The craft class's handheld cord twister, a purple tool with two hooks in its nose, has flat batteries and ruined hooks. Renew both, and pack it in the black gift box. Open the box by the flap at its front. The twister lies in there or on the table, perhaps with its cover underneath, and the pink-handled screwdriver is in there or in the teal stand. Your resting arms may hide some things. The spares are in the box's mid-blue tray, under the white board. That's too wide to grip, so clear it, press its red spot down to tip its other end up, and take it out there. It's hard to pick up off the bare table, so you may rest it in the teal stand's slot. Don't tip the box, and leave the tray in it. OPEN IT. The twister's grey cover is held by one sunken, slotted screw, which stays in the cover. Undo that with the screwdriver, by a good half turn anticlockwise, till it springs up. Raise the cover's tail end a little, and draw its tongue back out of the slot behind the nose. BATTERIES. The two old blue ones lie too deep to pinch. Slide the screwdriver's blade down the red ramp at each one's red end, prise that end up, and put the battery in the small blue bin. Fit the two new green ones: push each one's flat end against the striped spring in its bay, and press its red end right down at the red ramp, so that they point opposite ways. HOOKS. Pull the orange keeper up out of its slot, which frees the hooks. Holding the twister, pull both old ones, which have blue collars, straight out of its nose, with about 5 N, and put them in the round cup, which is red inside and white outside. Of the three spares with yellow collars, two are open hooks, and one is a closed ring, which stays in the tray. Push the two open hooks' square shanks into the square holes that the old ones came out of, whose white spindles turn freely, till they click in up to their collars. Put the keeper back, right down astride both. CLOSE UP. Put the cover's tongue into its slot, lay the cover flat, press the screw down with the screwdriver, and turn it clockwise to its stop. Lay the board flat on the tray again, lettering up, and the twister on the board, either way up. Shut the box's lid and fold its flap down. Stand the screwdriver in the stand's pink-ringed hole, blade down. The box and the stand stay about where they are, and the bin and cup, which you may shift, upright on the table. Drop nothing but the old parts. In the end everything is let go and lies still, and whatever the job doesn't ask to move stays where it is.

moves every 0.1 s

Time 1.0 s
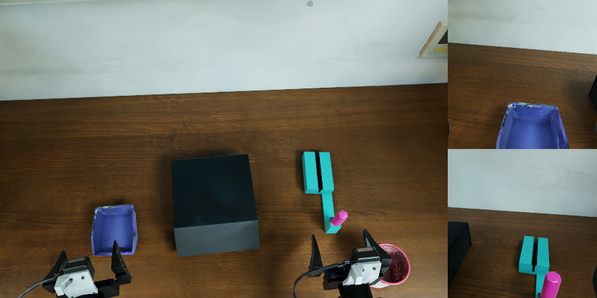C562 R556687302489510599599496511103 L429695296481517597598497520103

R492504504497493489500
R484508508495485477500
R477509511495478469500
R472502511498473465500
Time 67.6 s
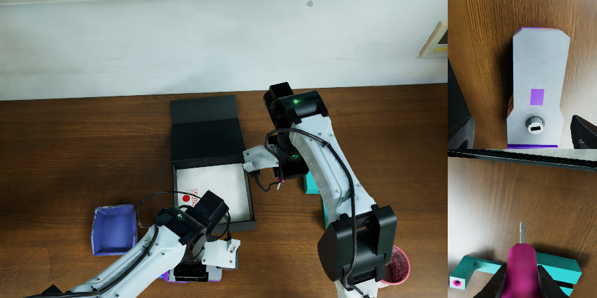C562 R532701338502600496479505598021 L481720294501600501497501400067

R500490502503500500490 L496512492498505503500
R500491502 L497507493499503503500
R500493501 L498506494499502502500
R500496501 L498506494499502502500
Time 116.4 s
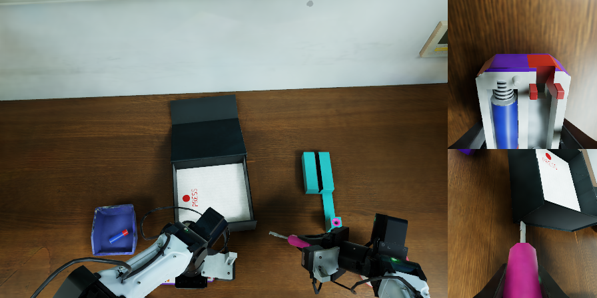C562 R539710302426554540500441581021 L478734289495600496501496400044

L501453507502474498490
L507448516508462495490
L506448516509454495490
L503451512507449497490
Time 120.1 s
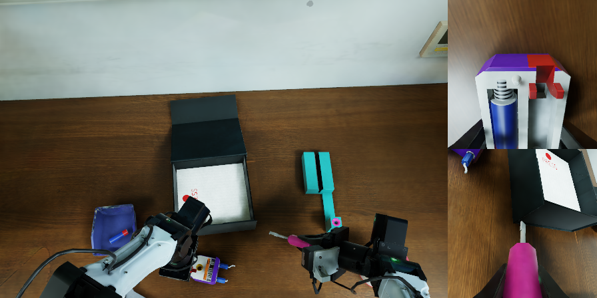C562 R539710302426554540500441581021 L474735293501600497520503598044

L497500499
L497500499
L498500499
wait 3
R494480498496501501490
R487460495492501501490
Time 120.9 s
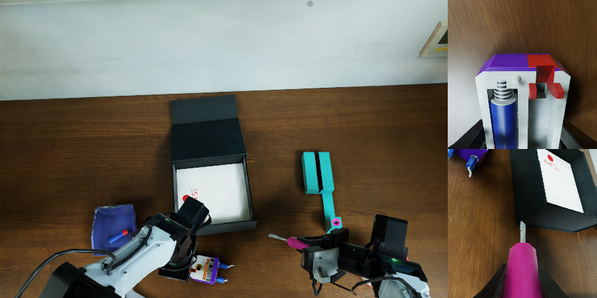C562 R539710300426555539501443582021 L474735293501600497519503598044

R475462496487503501490
R468476499484506501490
R464498492475510502490
R465506492472513502490
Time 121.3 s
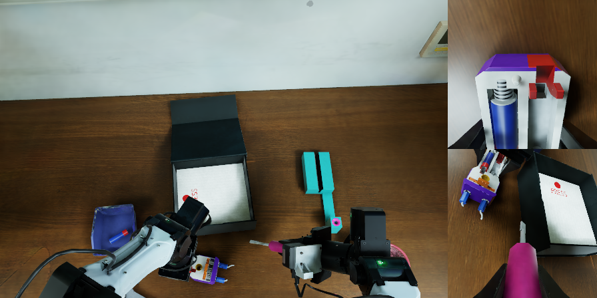C562 R526701296424559527500457590021 L474735293501600497519503598044

R465508492472515501490
R464510490471517501490
R464512489471518500490
R464515489471520500490
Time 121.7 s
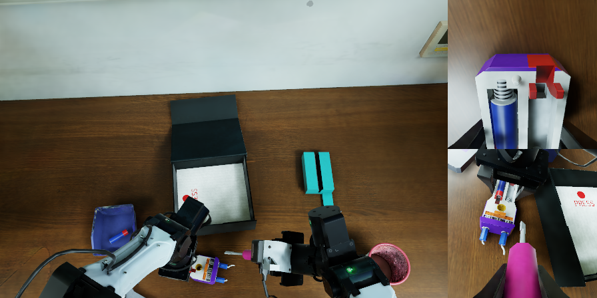C562 R511701291425563519507479598021 L474735293501600497519503598044

R463519488470521500490
R462524487469522500490
R468539490472521499490
R474550493476520499490
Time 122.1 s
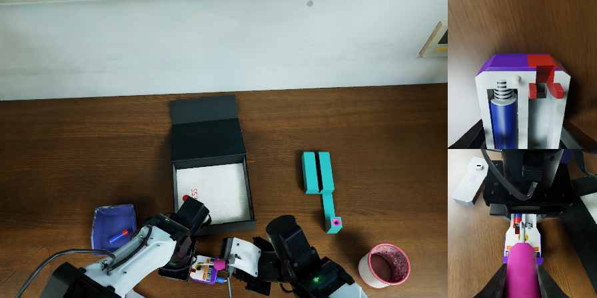C562 R496706287424564514519501598021 L474735293501600497519503598044

R489543496482516497490
R500528497487511495490
R503512502494508497490
R502507503497505498490
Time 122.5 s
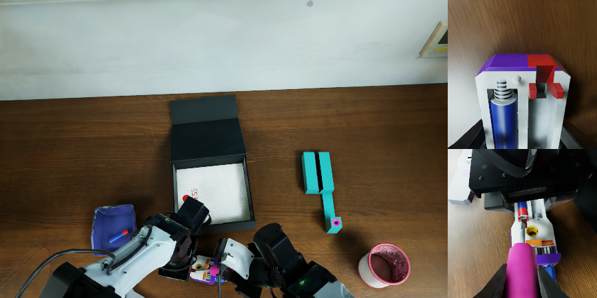C562 R495713286426567513528512595021 L474735293501600497520502598044

R501507502498504498490
R501507501498503497490
R501506501499502498490
R501504501
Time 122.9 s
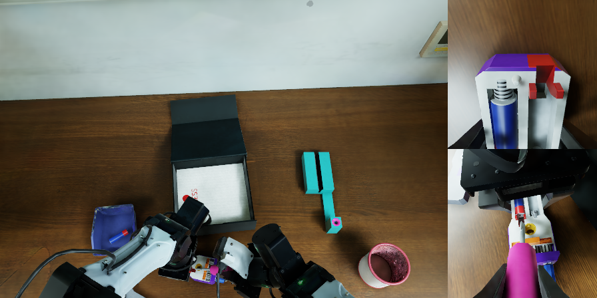C562 R495714287428568514530513594021 L474735293501600497520502598044

R501503500
hold
hold
hold
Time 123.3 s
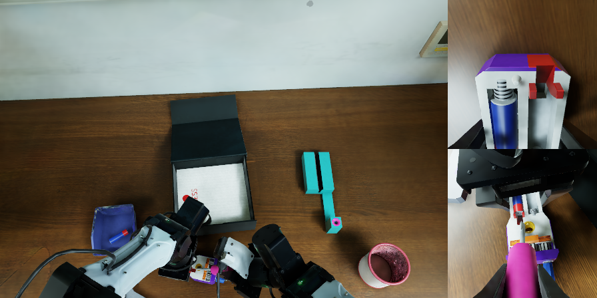C562 R495715287428568514531513594021 L474735293501600497520502598044

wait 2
R498502499
R496505499
R496507499
R496508499
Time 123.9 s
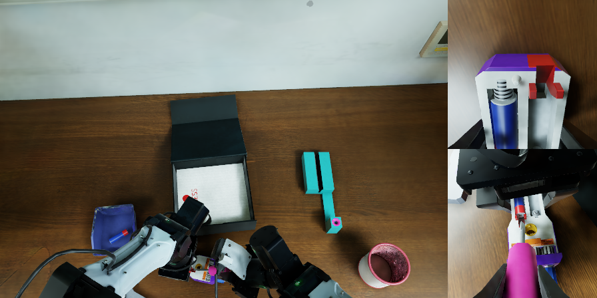C562 R494716287428568514530513595021 L474735293501600497520502598044

R496508500499500499490
R498506500
R499503501
hold
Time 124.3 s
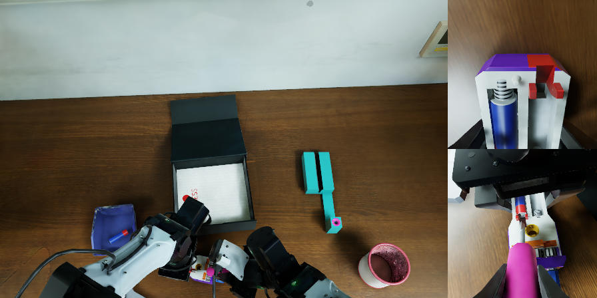C562 R493718286428568513530513595021 L474735293501600497520502598044

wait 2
R500502501508492498490
R499503501517484496490
R498504501524477494490
R498505501528474493490
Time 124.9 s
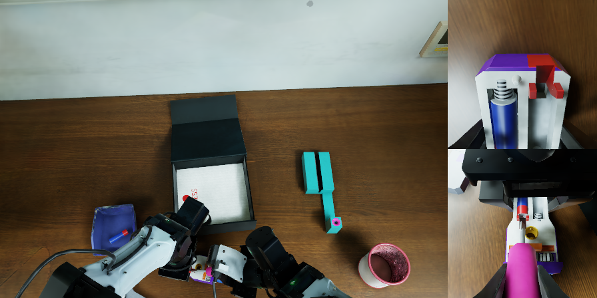C562 R492719286428568513517499599021 L474735293501600497520502598044

R499505501531472493490
R499504501532471492490
R500504501532470492490
R499504501532470492490
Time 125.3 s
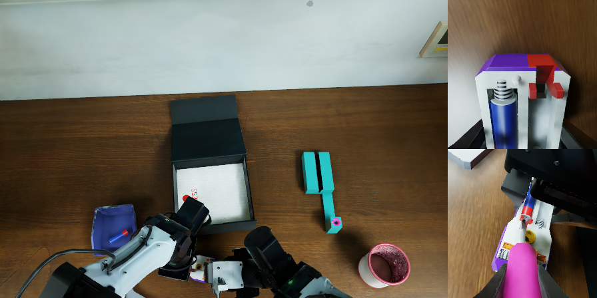C562 R492720286428568514489470595021 L474735293501600497520502598044

R498505501529474493490
R497506501525477495490
R496509501517485497490
R495510501510491500490
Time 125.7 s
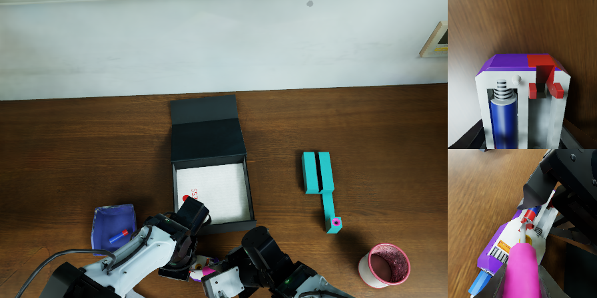C562 R490722287427567514470450581021 L474735293501600497520502598044

R497508499505495500490
R500505498502497500490
R502503498
R502503498
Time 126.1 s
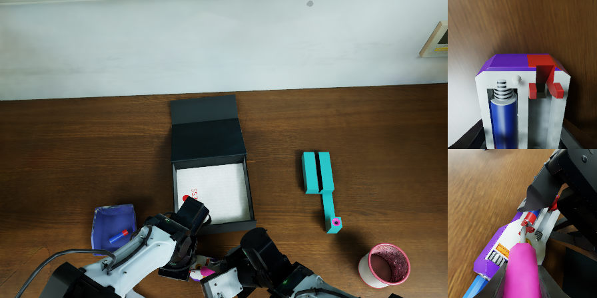C562 R490723287426566514469448579021 L474735293501600497520502598044

R502503498
R502503498
R502503498
R502503498
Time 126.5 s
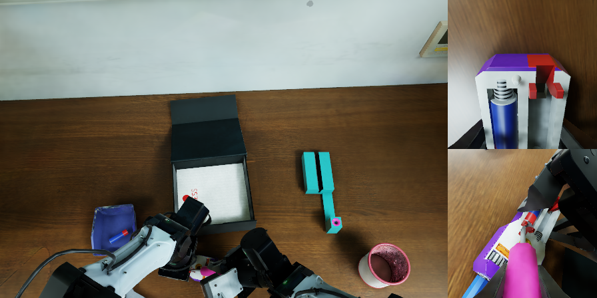C562 R490723287426566515468447578021 L474735293501600497520502598044

R502503498
R502502498
R501502497
R501502497
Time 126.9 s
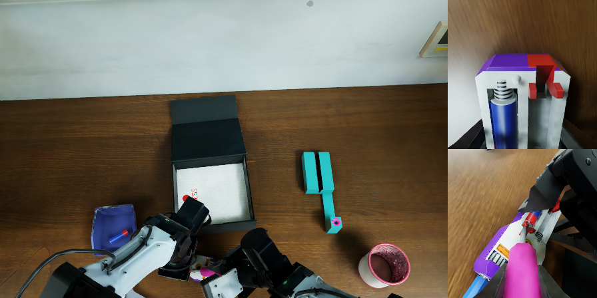C562 R489723287426565514468446578021 L474735293501600497520502598044

R501502498
R501502498
R501502498
R501502498
R501502498
R501502498
R506504498500500504490
R510505498501500508490
R512505497501500509490
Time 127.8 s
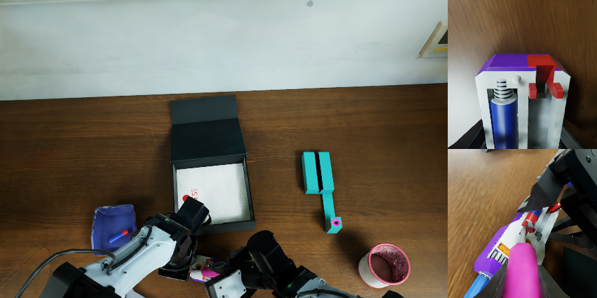C562 R490724287422561515470443577021 L474735293501600497520502598044

R511505498500501506490
R510505498500501507490
R511506498500501509490
R510506498499501508490
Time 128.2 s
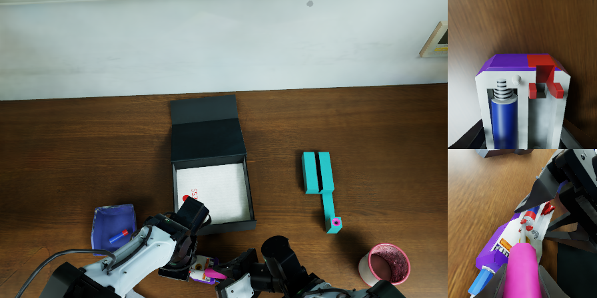C562 R493724286415549516478436574021 L474735293501600497520502598044

R508503499498502506490
R506500499498502506490
R505500499497503503490
R503500500497502501490
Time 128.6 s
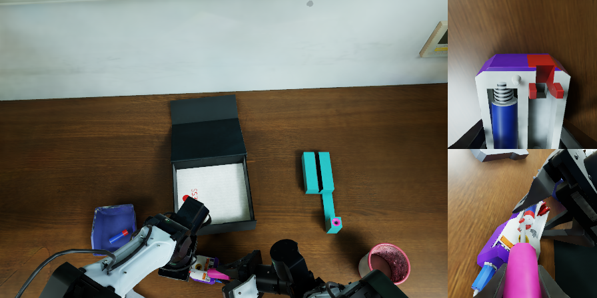C562 R494723286412544517482435574021 L474735293501600497520502598044

R501500501497502501490
hold
hold
hold
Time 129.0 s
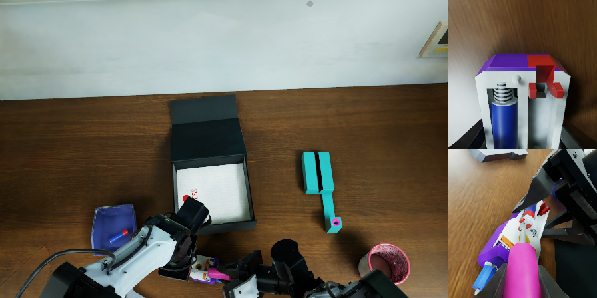C562 R494723286412544517483436575021 L474735293501600497520502598044

hold
R500496502501501501490
R499493503
R504489502502500500490
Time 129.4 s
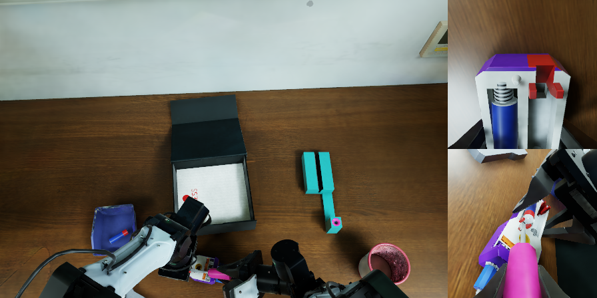C562 R495723286412544517483437576021 L474735293501600497520502598044

R510484501503500499490
R512480500503500497490
R512480499504499495490
R509477503505499494490
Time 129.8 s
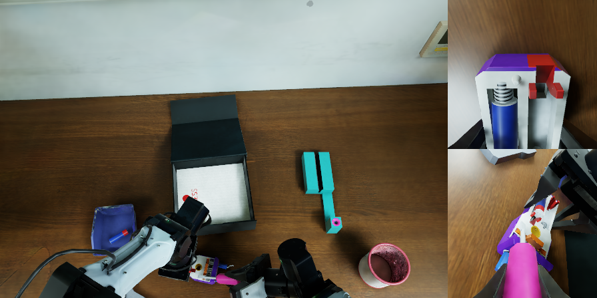C562 R500721282415551513479445581021 L474735293501600497520502598044

R507475509506499493490
R503478514509500495490
R500482517511501498490
R498484519512502500490
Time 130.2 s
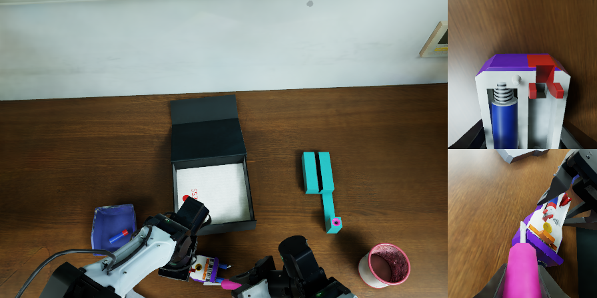C562 R502720280419557509474450582021 L474735293501600497520502598044

R496481519512501501490
R496481519511502501490
R496481519511502502490
R495481519511502502490
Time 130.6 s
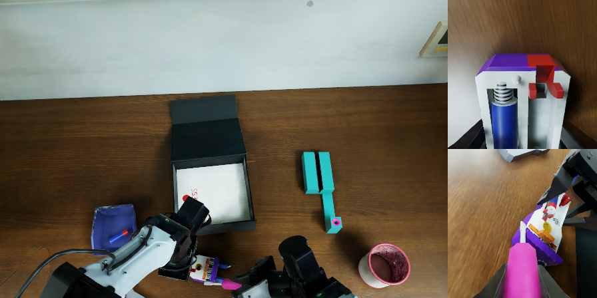C562 R502720280419557510473448581021 L474735293501600498520502598044

R495482518510502502490
R496484517508502502490
R497490512505501501490
R500503497
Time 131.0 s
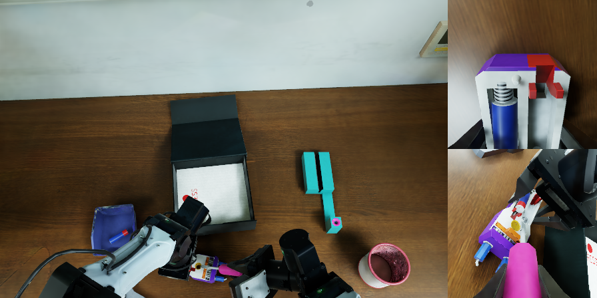C562 R501714286418554519477439576021 L474735294500600498519502598044

R501507492497498500490
R501507492496498500490
R501507492496498500490
R501507492496498500490
R501506493497499500490
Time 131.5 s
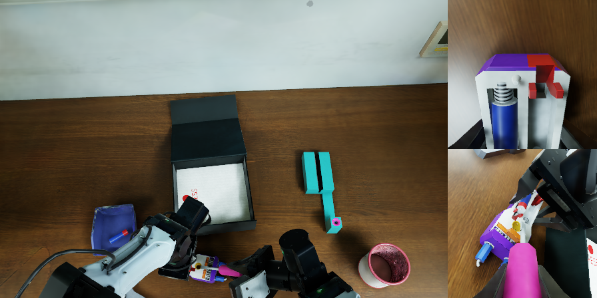C562 R501715286418554518476439576021 L474735294500600498519502598044

R501506494497499499490
R501505495
R501503496
R501502497
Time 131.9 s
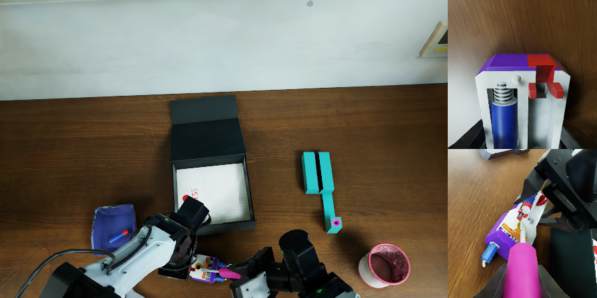C562 R501715285418555516476441577021 L474735294500600498519502598044

R500502498
hold
hold
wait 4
R506485503499503499490 L501500501500500500535
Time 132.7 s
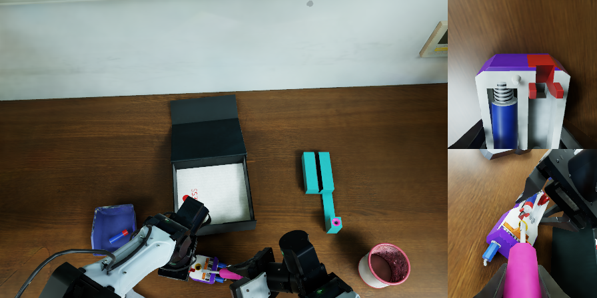C562 R502717284419557515475443579021 L473735293500600497520503598050

R511469506497506497490 L501500501500500500535
R522458520497514494490 L501500502501500499521
R531455536498521491490 L502500503
R544462543495527486490 L501500502
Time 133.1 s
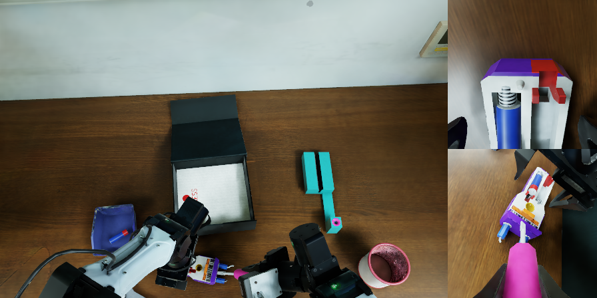C562 R511710284428568515480459589021 L473735292500600496520504598077

R552467546493531483490 L501500502
R557468548492532481490 L504493507503500498500
R560470548490532480490 L507487513506500497500
R562474546488532478490 L507468512506500497500
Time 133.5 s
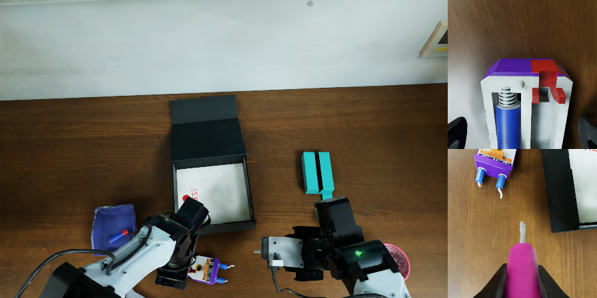C562 R528703295451585519503479598021 L473735292500600496520504598077

R564476544488531478490 L507449512506500497500
R563476542488529478490 L507458504503499492460
R563478540488528478490 L506481493499499487460
R561479538488525479490 L503498487496500490473
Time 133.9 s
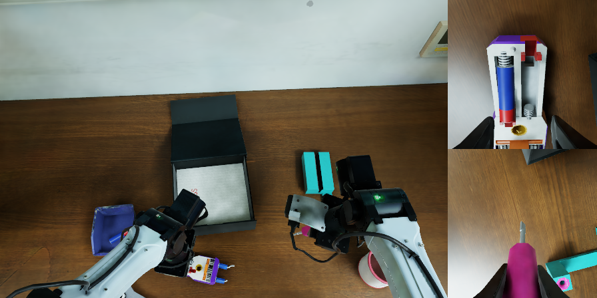C562 R546698306476596510528497596021 L475725293506600498520501598036

R560480535488524479490 L500502487496500494492
R555490532489521481490 L501498495499500497500
R551501530491519482490 L501497499
R536510520495513486490 L500497500
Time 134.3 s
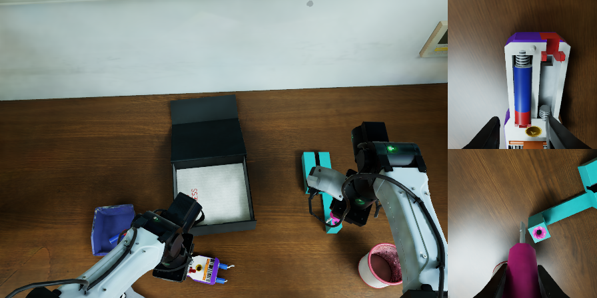C562 R561698315493600497546506589021 L475726290509599495521504598031

R523513512499508490490 L500497500
R513504508502504494490 L499497500
R509501505502503496490
R508501502501503497490
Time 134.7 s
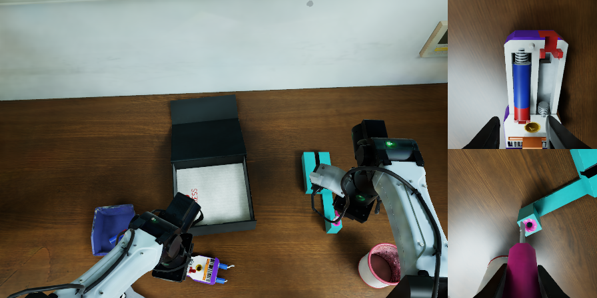C562 R564700316497600497549504587021 L475725290510599496520502598031

R507501502500503497490
R507501502501503497490
R507500503501502497490
R506500502501502497490
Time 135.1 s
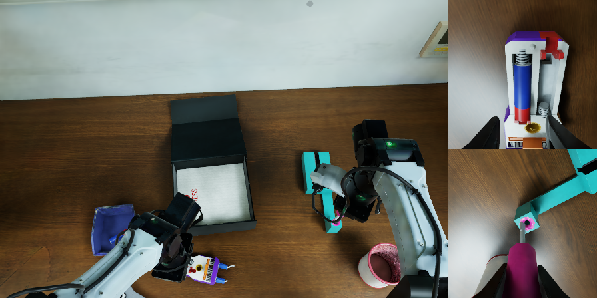C562 R565700317499600497550503586021 L475725290510599495520503598031

R504500501
R502500501
hold
hold
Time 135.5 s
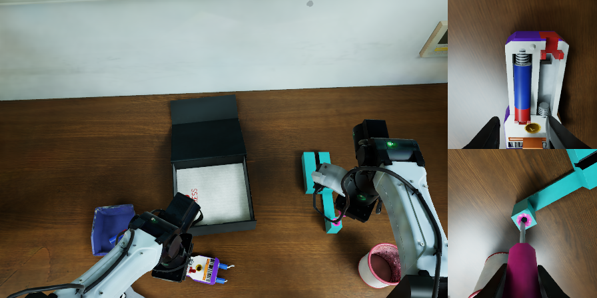C562 R565700317500600498551502586021 L475725290510599495520503598031

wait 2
L500503499498500500500
L499507498497500501500
L499510498497500501500
L500513498497500501500
L500516497497501501500
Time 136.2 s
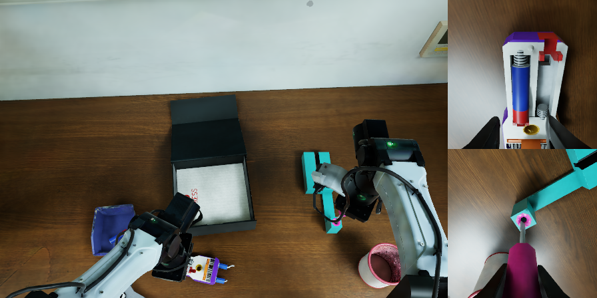C562 R565700317500600498551502586021 L475726291510599496520502598031

L499515497497501502500
L499514497498501501487
L500514499499501500487
L500514499499501501494
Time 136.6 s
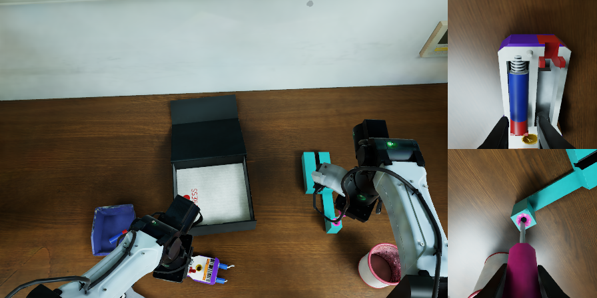C562 R565700317500600498551502586021 L475728291511599497520501598019

L500512498
L499510498497501501500
L499508497497501501500
L499508497497501501500
L500508497498501501500
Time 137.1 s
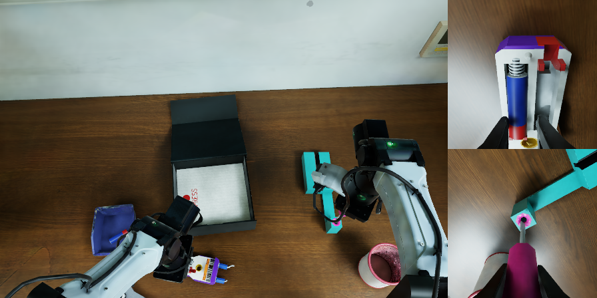C562 R565700317500600498551502586021 L475729291511599497520500598019

L500508497498501502500
L500506498
L500504499
hold
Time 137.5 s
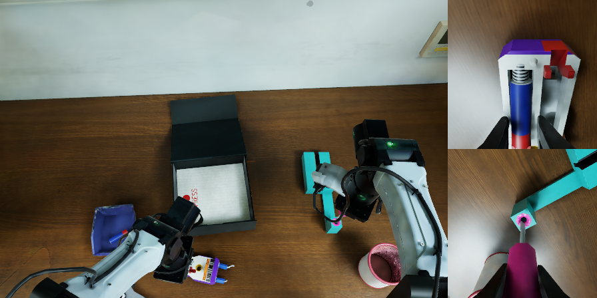C562 R565700317500600498551502586021 L475731290510599496520502598019

hold
L500501500500500500489
L500501500500500500489
L500501500499500500494
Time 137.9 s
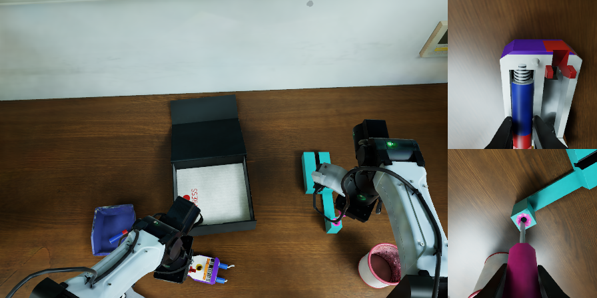C562 R565700317500600498551502586021 L475731291510599496520502598013

L500501499499500500495
L500501500499500500495
L505494503502501499490
L511488507505503498490
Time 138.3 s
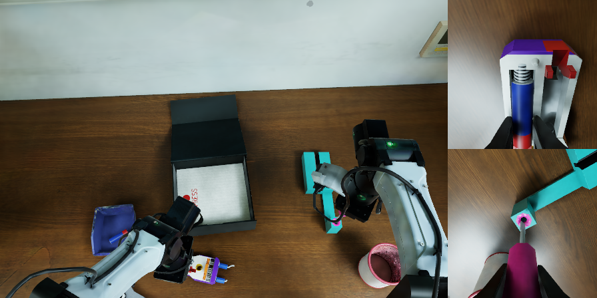C562 R565700317500600498551502586021 L475731291510599496521502598013

L513476507505502498490
L515464506505502497490
L510462504503500498490
L504465503501497499490
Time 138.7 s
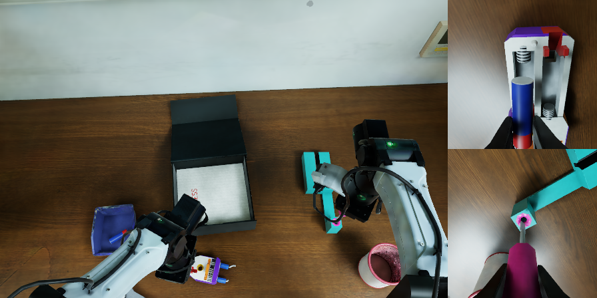C562 R565700317500600498551502586021 L476726289509599494524504597013

L503474504502496498490
L505480507504496497490
L506483508505497497490
L506483508505497497490
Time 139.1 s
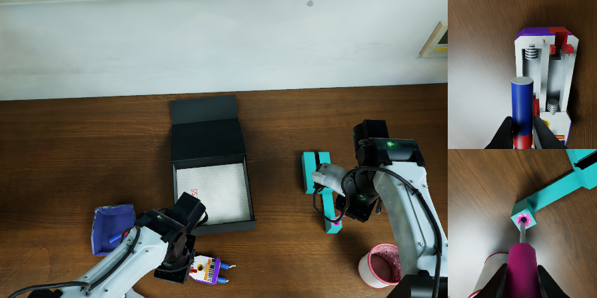C562 R565700317500600498551502586021 L476724288507599491522507597013

L506483508505498497490
L506483508505498497490
L505486507504498497490
L503491503503499498490
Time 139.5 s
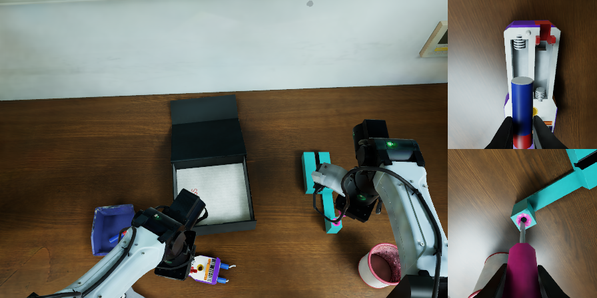C562 R565700317500600498551502586021 L477720291510599496521502598013

L501497500
hold
hold
hold
L486489506502503500490
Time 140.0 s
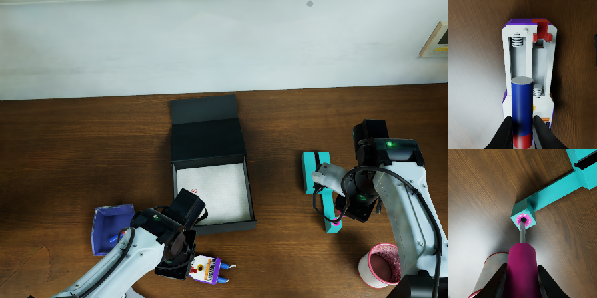C562 R565700317500600498551502586021 L477719291510599496521502598013

L472478513506505500490
L463476521509507500490
L461479526512510501490
L460486524511512503490
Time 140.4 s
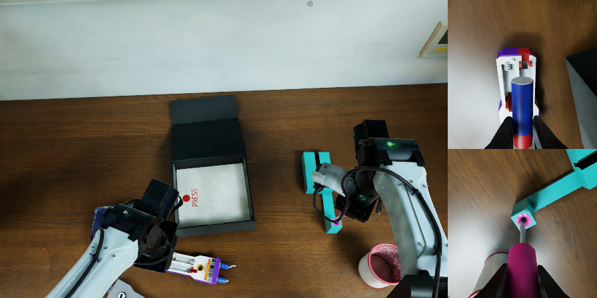C562 R565700317500600498551502586021 L467713295512599503523494597013

L469493517508510504490
L466496517508510506490
L462499518508510507490
L454500522509510508490
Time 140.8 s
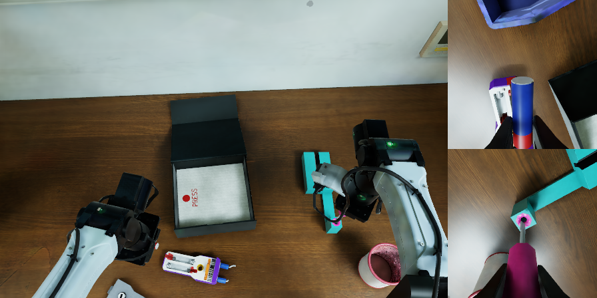C562 R565700317500600498551502586021 L459711300511599509528488595013

L464501516507510508490
L464504514506510509490
L462505515506510510490
L458506515506509510490
